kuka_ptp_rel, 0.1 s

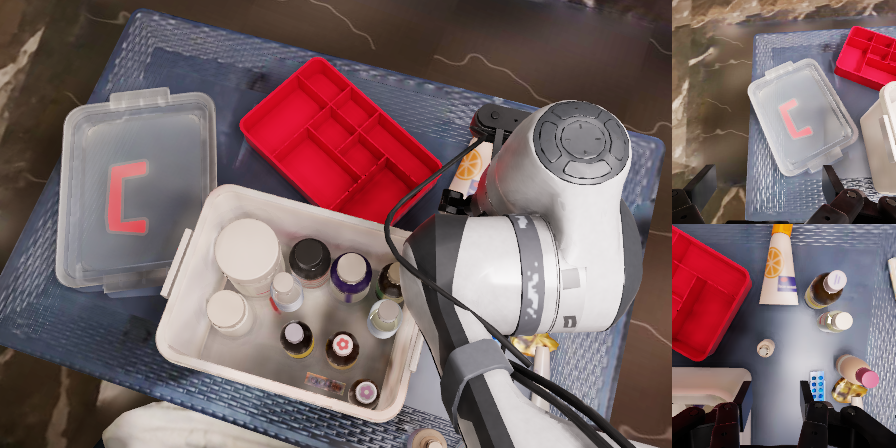R joints -8 6 24 -118 -6 131 15, 579 -198 239, 13 0 -99, 6 -100 1, 44. L joints 4 -65 6 -161 2 126 9, 351 401 397, 50 -1 -86, -3 -100 -1, 88. Camera 297 -89 999, 29 9 -95, 31 -95 0

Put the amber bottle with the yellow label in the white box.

R: PTP_REL {A1 0.11, A2 3.72, A3 -0.87, A4 4.97, A5 -0.95, A6 -2.38, A7 -0.83}
R: GRIP(44.3)
